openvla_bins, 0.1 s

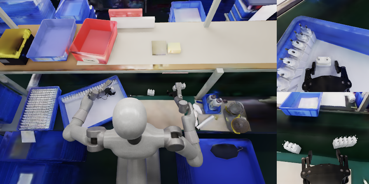R 301 -9 1298, -10 -47 88, 99 -14 4, 71. L -262 -12 1464, 46 -16 87, 74 61 -28, 57. Camera 1313, -2 -46 -89

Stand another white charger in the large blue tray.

128 128 128 128 128 128 255 128 128 128 128 129 128 209
